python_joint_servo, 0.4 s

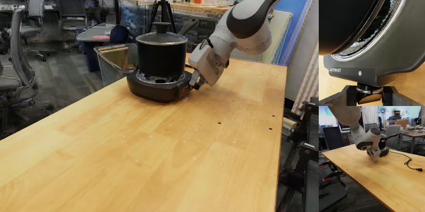R joints -69 63 52 -126 -21 163 37, 551 -19 48, 21 60 -77, -1 -79 -62, 28. Camera 267 598 323, 50 -72 -47, -82 -57 1
arm.servo_j([-1.201, 1.092, 0.911, -2.194, -0.360, 2.840, 0.647])
arm.gripper.move(0.028)

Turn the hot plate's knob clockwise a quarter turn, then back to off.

arm.servo_j([-1.013, 0.900, 0.777, -2.232, -0.398, 2.942, 0.780])
arm.gripper.move(0.025)
